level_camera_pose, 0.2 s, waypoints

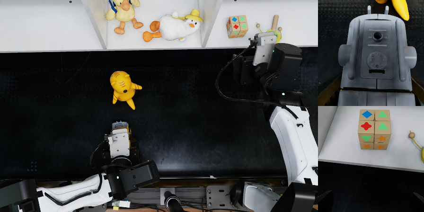R 263 741 334, -10 66 75, 99 1 12, 76. L -107 870 115, -10 65 76, 99 2 11, 60. Camera 899, 1 97 25, 100 -1 0
R566685333490566575599501512076 L473718279490565576599502511060

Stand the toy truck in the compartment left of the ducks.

R566685333491566575599501512076 L471706281491565576599500511050
